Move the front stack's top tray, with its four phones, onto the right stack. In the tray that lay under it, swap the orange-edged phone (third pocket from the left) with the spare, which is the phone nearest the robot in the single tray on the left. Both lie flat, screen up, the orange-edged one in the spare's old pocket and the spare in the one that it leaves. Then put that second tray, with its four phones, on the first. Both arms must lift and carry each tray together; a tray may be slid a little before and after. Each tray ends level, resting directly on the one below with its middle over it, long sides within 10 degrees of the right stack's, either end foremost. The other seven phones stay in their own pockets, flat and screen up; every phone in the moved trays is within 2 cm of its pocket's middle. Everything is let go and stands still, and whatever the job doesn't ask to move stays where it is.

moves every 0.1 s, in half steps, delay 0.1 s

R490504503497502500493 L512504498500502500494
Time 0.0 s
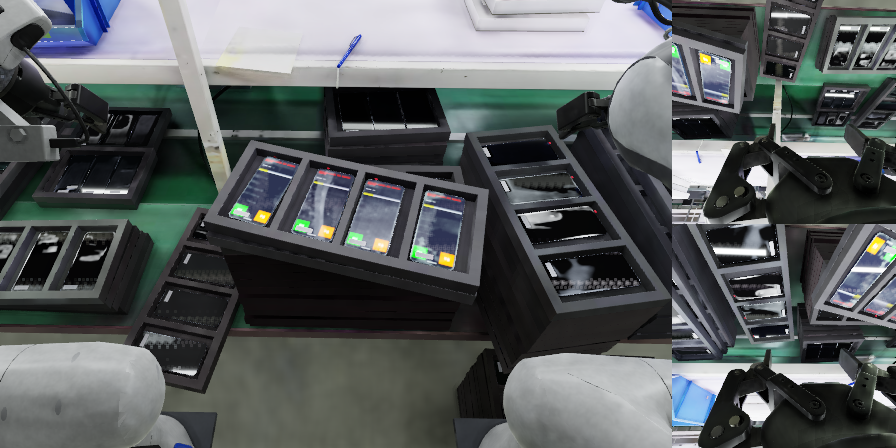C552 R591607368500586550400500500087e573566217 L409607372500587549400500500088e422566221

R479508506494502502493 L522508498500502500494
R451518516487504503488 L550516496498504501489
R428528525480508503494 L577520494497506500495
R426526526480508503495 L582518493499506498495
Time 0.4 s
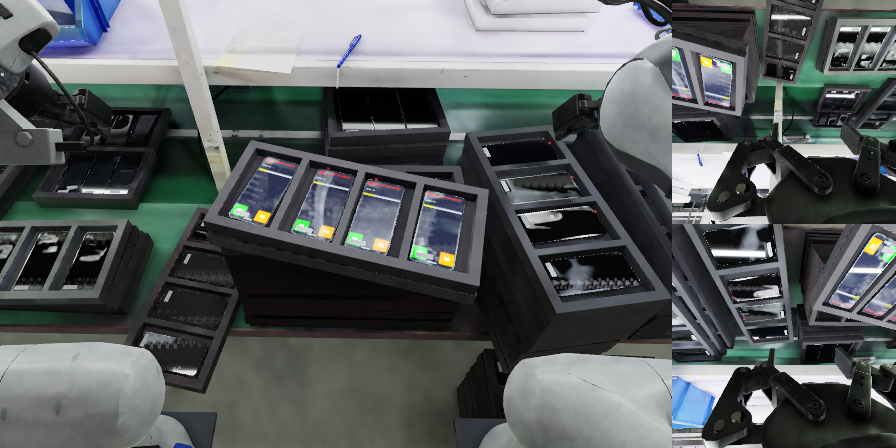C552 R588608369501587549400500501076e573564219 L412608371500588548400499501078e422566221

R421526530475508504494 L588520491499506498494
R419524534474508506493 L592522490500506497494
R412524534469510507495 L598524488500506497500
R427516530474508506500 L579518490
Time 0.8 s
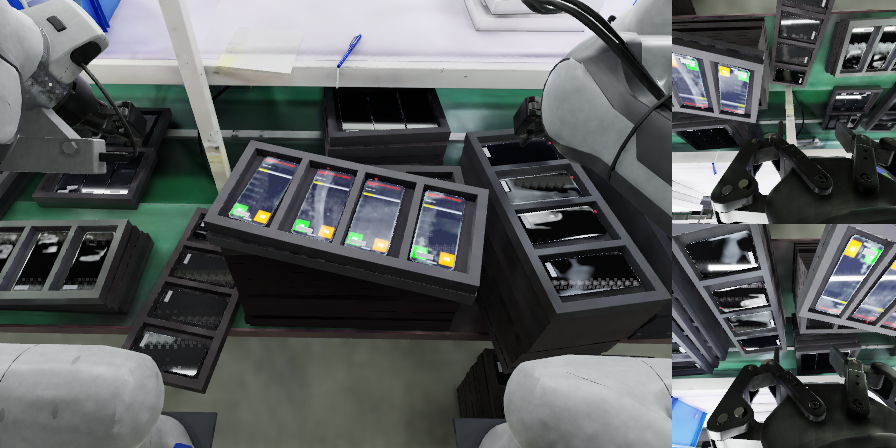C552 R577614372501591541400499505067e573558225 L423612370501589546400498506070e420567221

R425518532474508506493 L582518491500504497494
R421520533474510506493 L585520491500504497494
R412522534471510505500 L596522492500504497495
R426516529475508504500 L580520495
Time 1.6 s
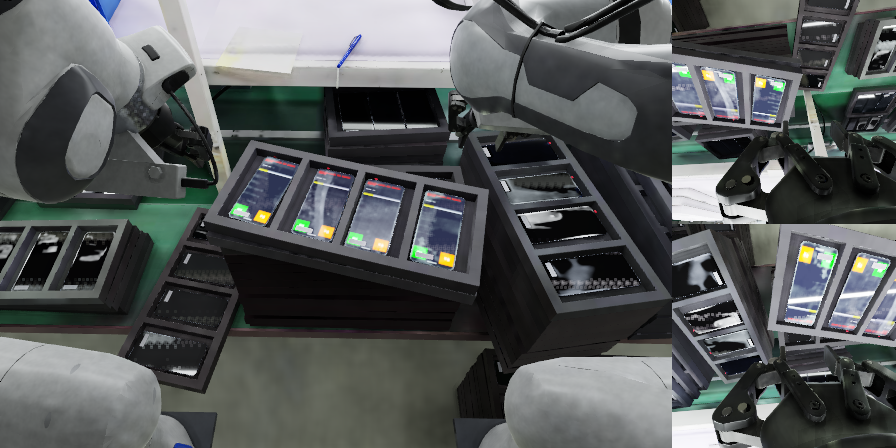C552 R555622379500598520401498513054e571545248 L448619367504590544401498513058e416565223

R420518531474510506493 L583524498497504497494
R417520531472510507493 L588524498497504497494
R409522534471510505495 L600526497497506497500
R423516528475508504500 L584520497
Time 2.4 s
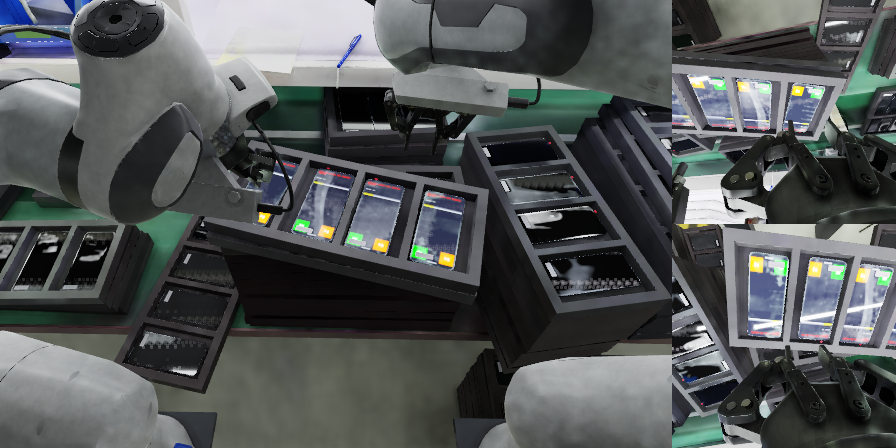C552 R534630387498600500402498521040e569539274 L469627365507591541402498520045e415558230

R421520530475510504500 L592514500496504498495
R422520527474510506500 L597516499496504495495
R416522529473510504500 L608520498496506495495
R429516523477508503500 L592516496495504497500
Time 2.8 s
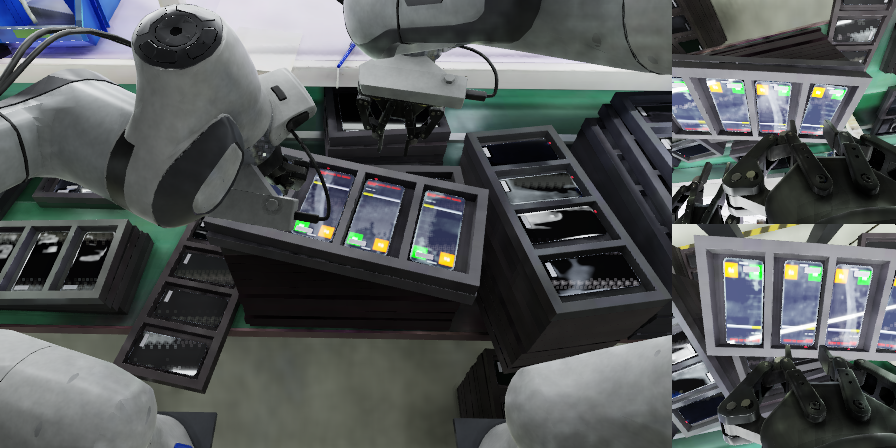C552 R525634390496600491403498524040e569539285 L479630365507591540403498523040e417554235

R436522523480508503500 L594520496495504497500
R448528521481506502500 L597522496495504497500
R453532518481506502500 L604524496495506497500
R464522513486506501500 L583518498496504495500
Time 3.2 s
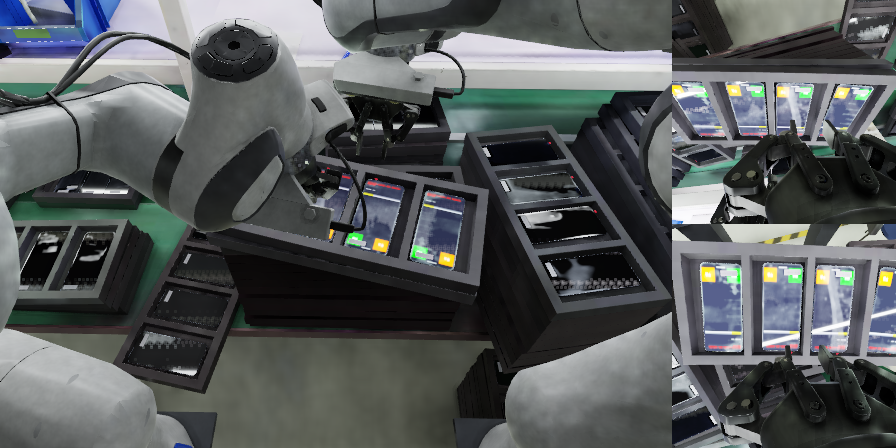C552 R517639392494599484404499527040e568541297 L490634364508592538404497527040e420549242

R473522508490504500500 L573524498496502495500
R484520505492504499500 L560526501496500495500
R487520503494502499500 L556528499
R490514503 L546522499
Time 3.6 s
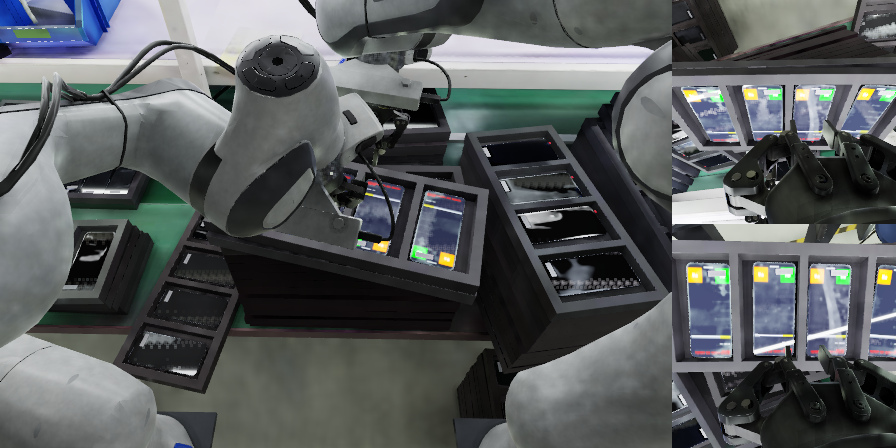C552 R514644393493598479404499528040e567542303 L498638363509593537404498529040e423546248

R489510506 L534520504497500497500
R491508508 L523518507
R491506508 L517516509
R492506506 L516516507
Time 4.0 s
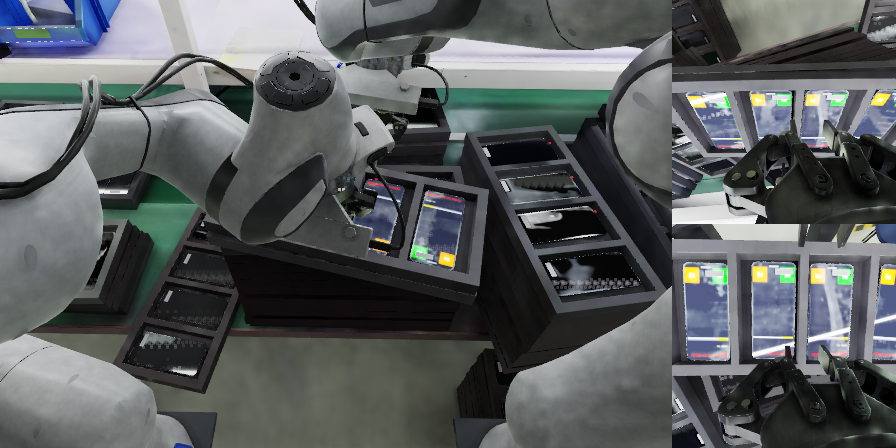C552 R514646393493597478404499528040e567543304 L501642362510593535405499530040e425544252

R492504506 L515516506
R494504505 L512510506
R494502505 L509512505
R494500505 L507512505
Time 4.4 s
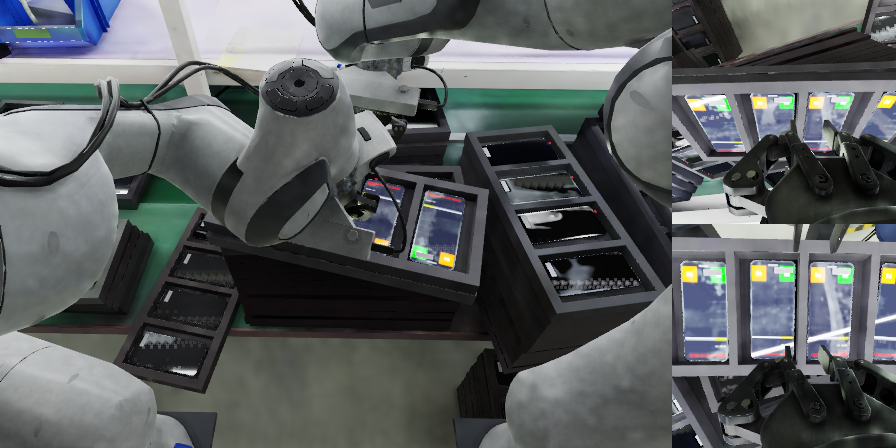C552 R514647393493597478404499528040e567543305 L503645362511593534405500531040e426543254

R494500505 L507510505
R494500505 L505508503
R495500504 L505504503503496497500
R495498504 L504500505503496497500
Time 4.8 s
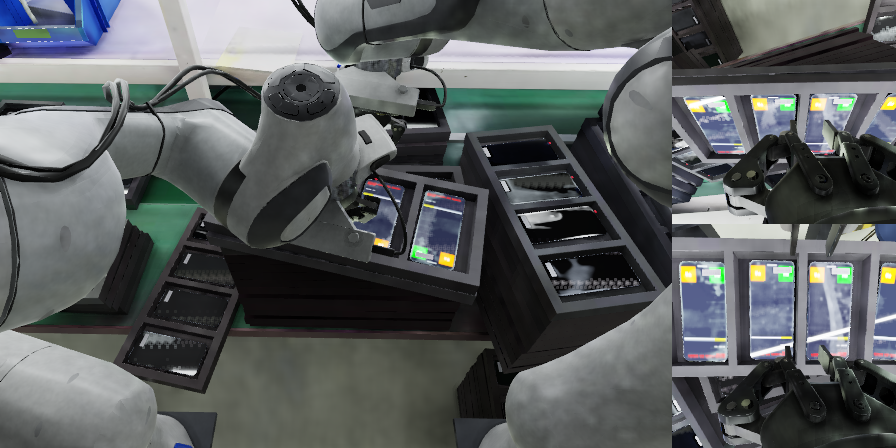C552 R513647393493597478404499528040e567543305 L503646362511593534405500531040e427543255

R498498504 L504500505504496499500
R499498506 L503500503
hold
hold
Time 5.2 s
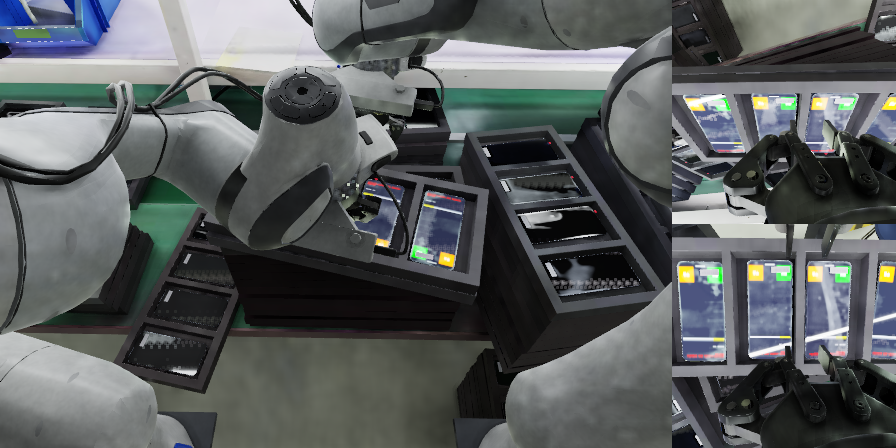C552 R513647394493597479404499529040e567543305 L504646363511593535404500530040e428543255

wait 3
R502498496
R502498496
R502498496
R502498496
R502498496
R502498496
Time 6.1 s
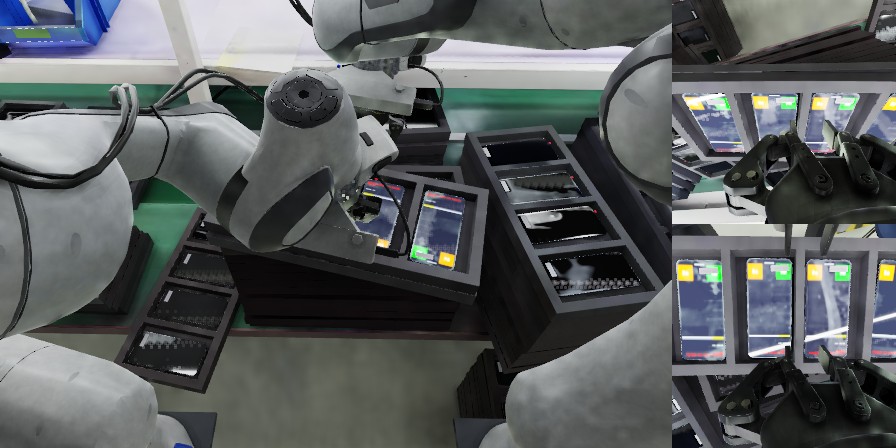C552 R513647394493597479404499529041e567543306 L504646363511593536404500529040e428543255

R502498496
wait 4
R501510502 L500512497
R502522506500502500500 L502524496
R502538506 L502538496
R502554506 L502550499
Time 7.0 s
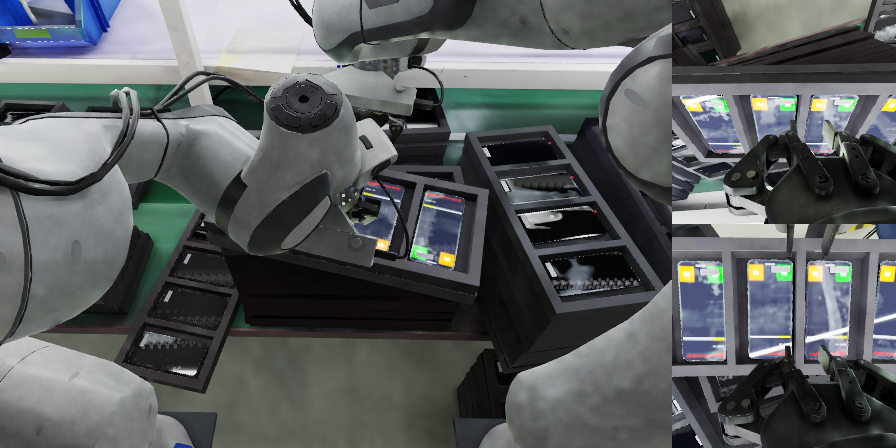C552 R513647394493597478404500529041e567544306 L503648362510593536404499529040e428543255

R501562507 L504554502
R501566507 L505556503
R499558508 L508548504
R499548506 L508540504
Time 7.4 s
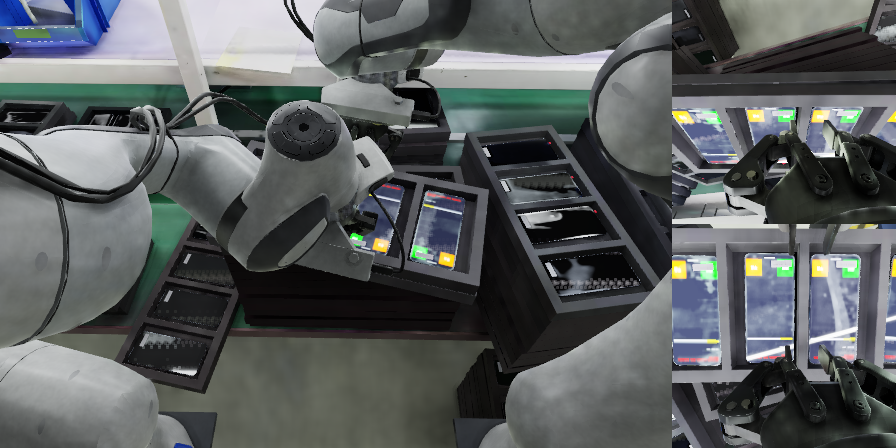C552 R513654394494597477404501529041e567545309 L502655362510592537404498529040e431543258

R499536506 L510530502
R499530506 L508522504
R499522506 L508514504
R499518506 L508510504
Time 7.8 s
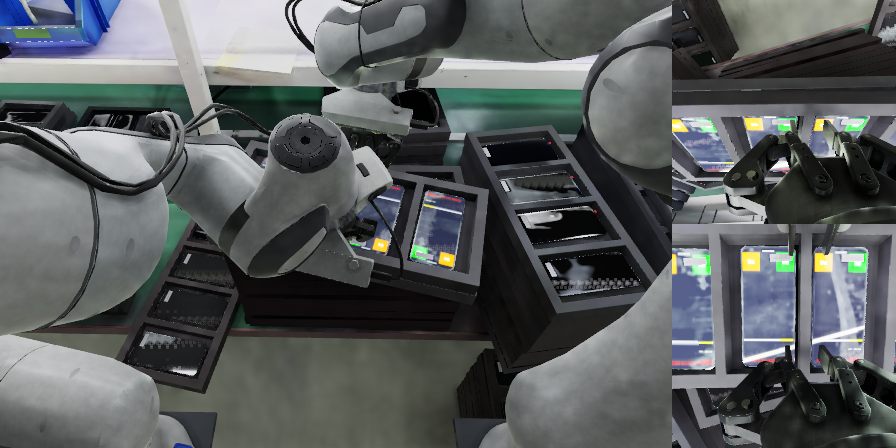C552 R513657394493597476404501529041e567545310 L502658362510592537404499529040e432542260

R499516506506502501460 L507506502497500497461
R499514506506502501460 L507504502497500497461
R499514506504502499463 L507504502497500497463
R501512502503500500471 L506502501499500498472
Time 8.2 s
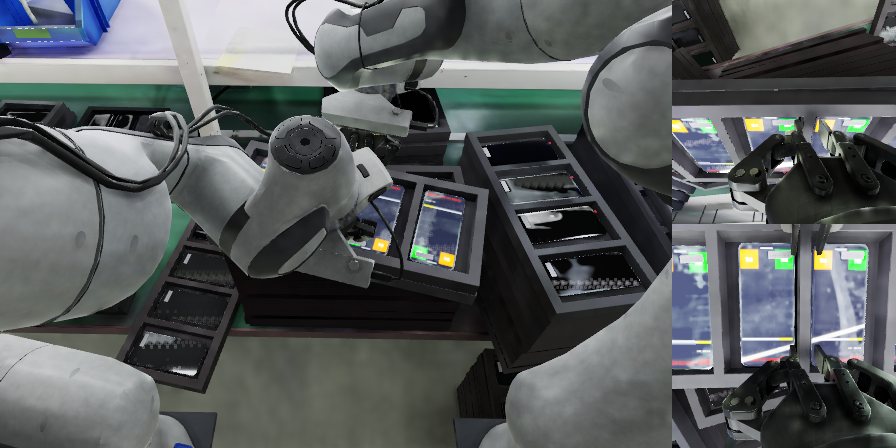C552 R513658395493597478404500529019e567545310 L503659362510593537404499529019e432542261

R500508500502500499481 L504500502499500498481
R501506502500500500486 L503500500499500498486
R501500502500500500486 L503494500499500498486
R501492502500500500486 L503486500499500498486
R501482502 L503476500
R501472502 L503466500
R501466502 L503460500
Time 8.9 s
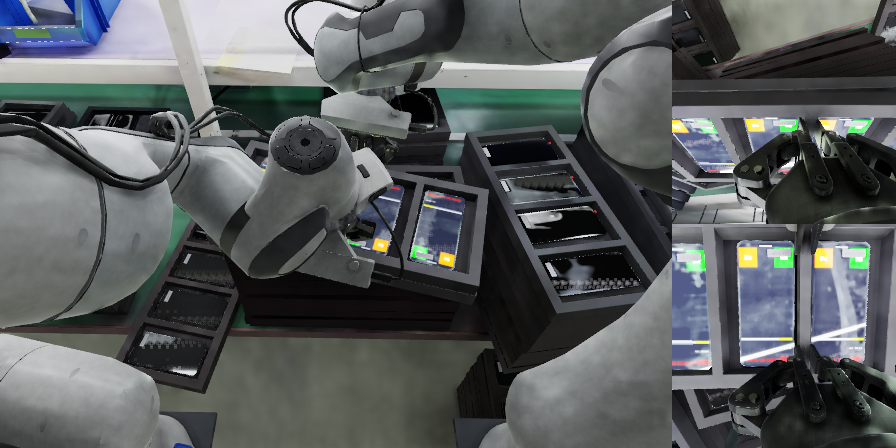C552 R513658395493597478404500529014e567545310 L503659362511593536404500529015e432542262

R501458502 L503452500
R501458502 L504452502
R503456500 L504452502
R503458500 L504456502
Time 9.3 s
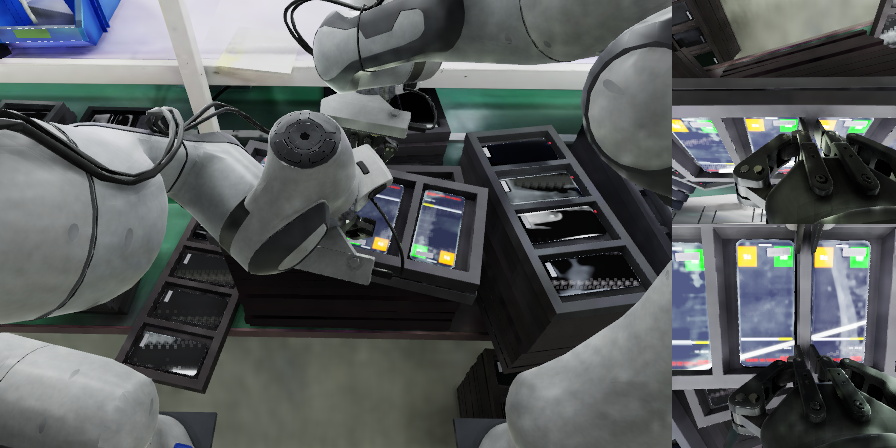C552 R513658395493597478404500529014e567545310 L503658362510593536404500528015e432542261

R504462499 L504458502
R504464499 L504460502
R504466499 L503462500
R504468499 L504464502
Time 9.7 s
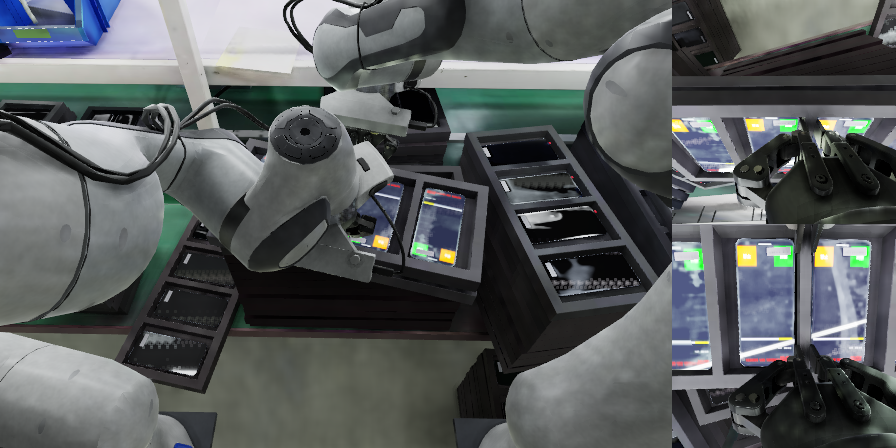C552 R513656395494598479404500529014e567545309 L503656362510593535404500528015e431542260

R503470500 L504472502
R502474499 L503482500
R499482498 L500494500
R496490498 L499504498
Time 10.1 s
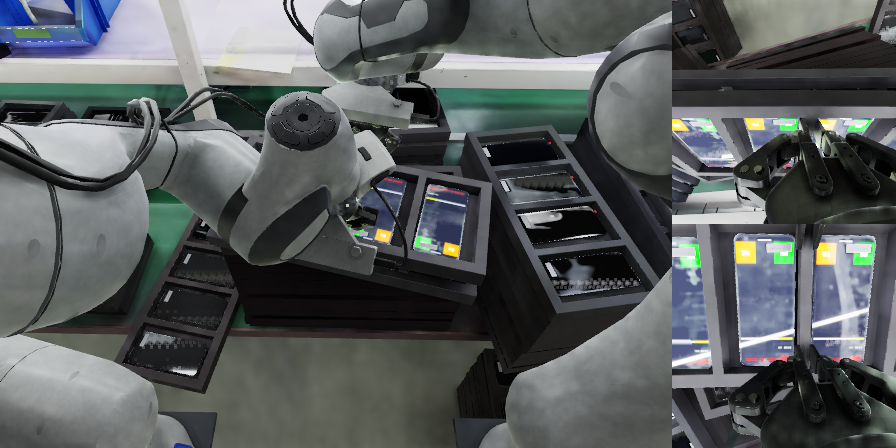C552 R513653395494597478404501529014e567545309 L504651363511592536404500529015e429542257

R496496498 L499510498
R496500498 L499512498
R496500498 L499512498
R496500498 L499512498
R496500498 L499512498
R496500498 L499512498
R496500498 L499512498
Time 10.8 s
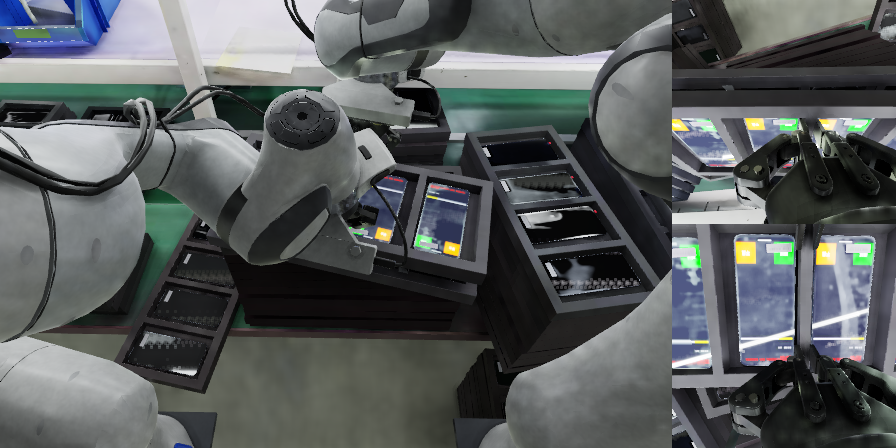C552 R513653395494597478405501530014e567544308 L504651363511592537404500529015e429543257

R496500498 L499510498
L498508501
L498504501
hold
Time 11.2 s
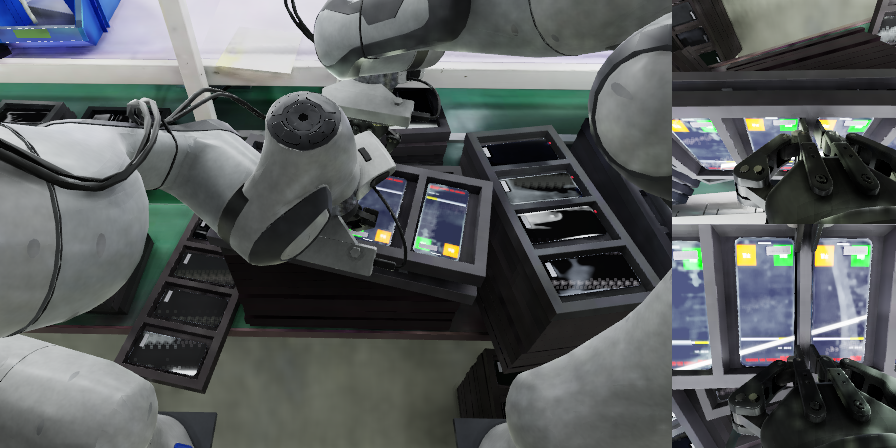C552 R513653395494597478405500530014e567544308 L503652362511593536404500529015e429542258

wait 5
R510498502501502502490 L509498505500502500490
R524498504501506502490 L516498507500506500490
R553500506503514500490 L538500513500512500490
R582502509502520499490 L558500518500520500490
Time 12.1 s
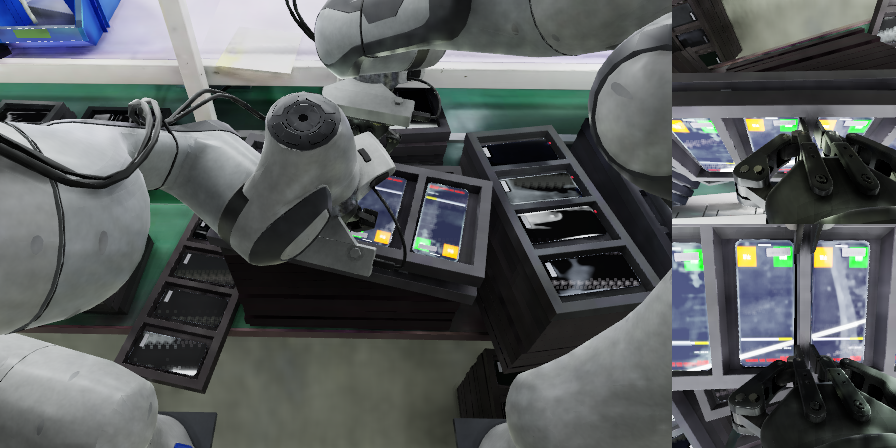C552 R513653395492597477405500531014e567544308 L504653362511593535405500530015e430542259

R585502507503520497490 L562500517500520500490
R599502505503522497490 L573500518500522500490
R606504505503524497490 L579500519500524500490
R613504504504528499490 L583502521501528502490
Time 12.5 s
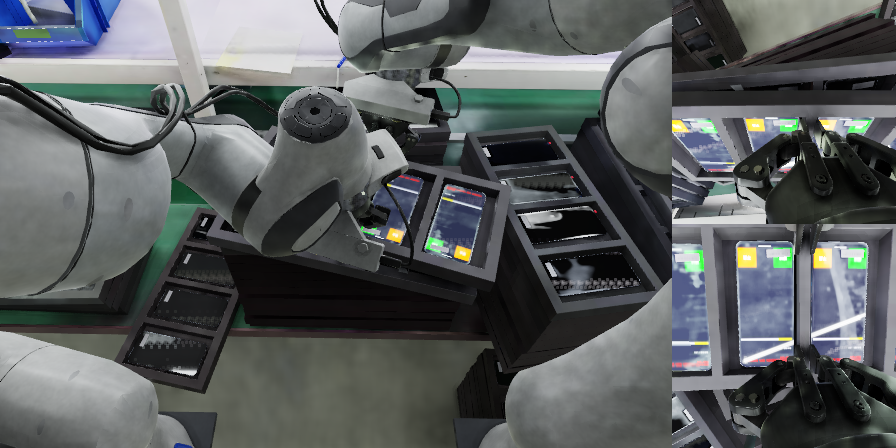C552 R524653396490597477408500540014e569543306 L511653365516593534408501539015e432541266

R592504503504522499490 L568502515500522503490
R594504502506522498490 L569502516500522503490
R597506502505524496490 L571500518498524501490
R608504503506526495490 L579502521498526501490
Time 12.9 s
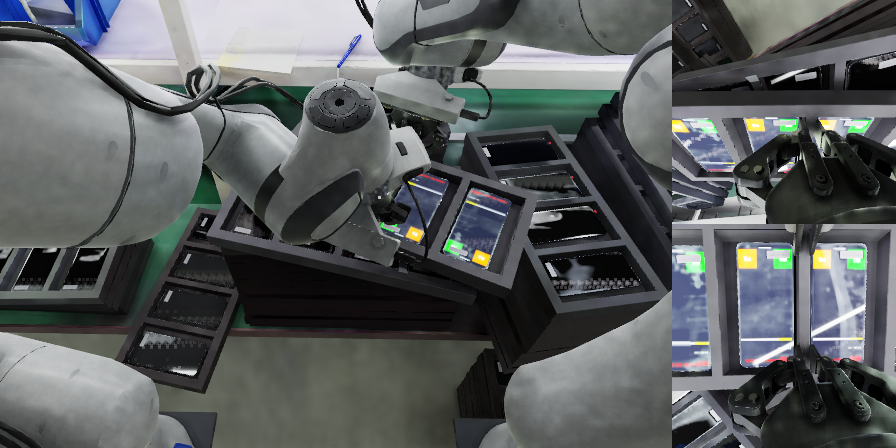C552 R535652397487597478413500548014e571542304 L519653367519592533412500548015e435540273

R588506501506522495490 L565502517498522501490
R594506502506522495490 L569502519498522501490
R597506502507524497490 L572502519500524503490
R608506501507528497490 L580502523500528503490
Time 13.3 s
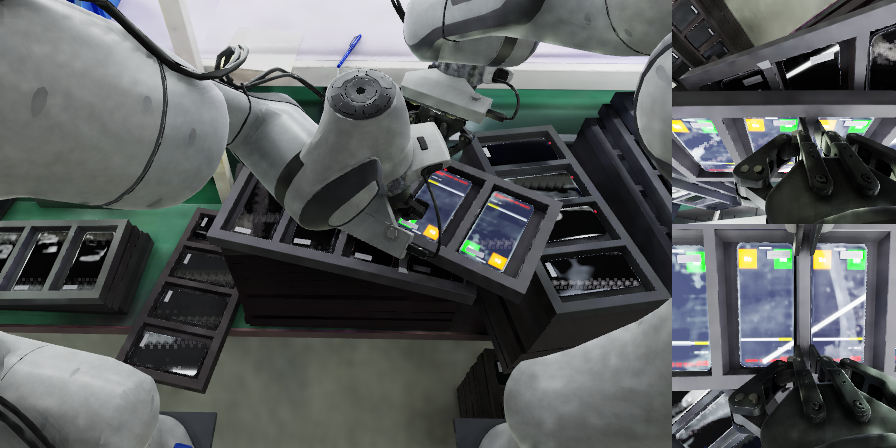C552 R546652398486597479418500557014e573542302 L528653370522593531417501556015e437539282

R588506498506522495490 L565502517498522501490
R593506497506524495490 L568502517498524501490
R596506498506524495490 L572502519498524501490
R606506497506528495490 L579500521500528503490
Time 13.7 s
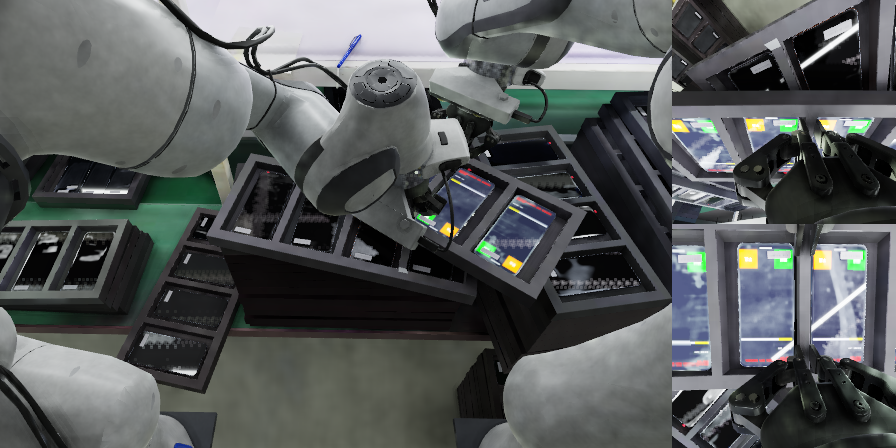C552 R559652399483597481425500566014e575541300 L537653373525592529425500566015e439541292

R616506494505532493490 L589500521498530501490
R621508491503532495490 L592500519497530503490
R619508489503534495490 L593500517498530504490
R617510483503534495490 L592500513498530504490
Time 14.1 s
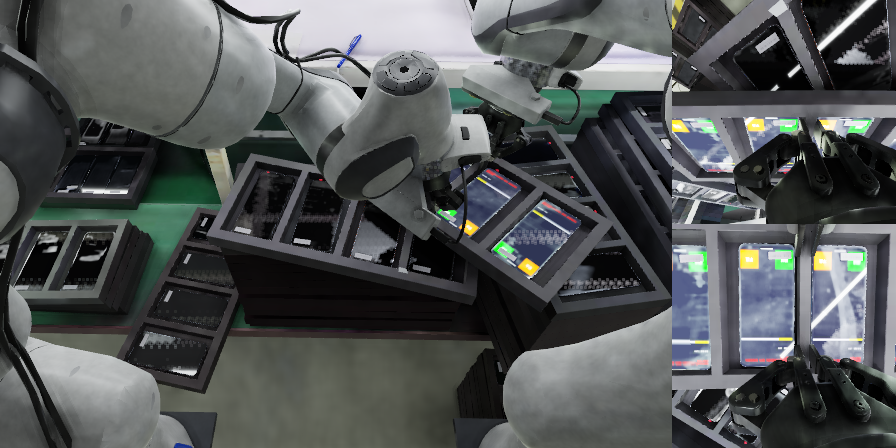C552 R572652399481597483433500574014e577541299 L547653376530592526433500575015e441543302

R618510477505534493490 L593500510498530504490
R618508475505534493490 L593500507498530504490
R617508473505534493490 L592500506498530504490
R617508473504534492490 L595500506498530504490
